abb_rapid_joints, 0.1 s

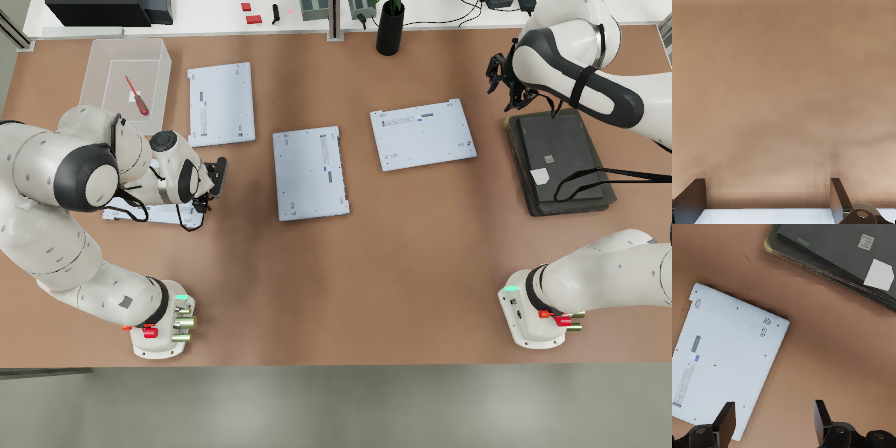R joints 25 -16 -10 -129 -2 113 76, 452 -405 341, 0 0 -100, -85 -52 0, 62. L joints -24 14 2 -159 -21 173 99, 348 427 4, -2 0 -100, -99 13 2, 89. Camera -151 20 1221, 31 0 -95, -3 -100 -1
T_ROB_R: MoveAbsJ [25.1,-16.0,-9.8,-129.0,-1.7,112.9,75.9], vmax, fine, tool0;
T_ROB_R: g_MoveTo 62.2;
T_ROB_L: MoveAbsJ [-24.0,14.2,2.3,-158.6,-21.2,172.9,99.5], vmax, fine, tool0;
T_ROB_L: g_MoveTo 88.6;

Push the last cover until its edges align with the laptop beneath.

T_ROB_R: g_MoveTo 62.0;
T_ROB_L: MoveAbsJ [-23.4,14.0,2.3,-159.4,-21.3,174.4,100.5], vmax, fine, tool0;
T_ROB_L: g_MoveTo 88.4;
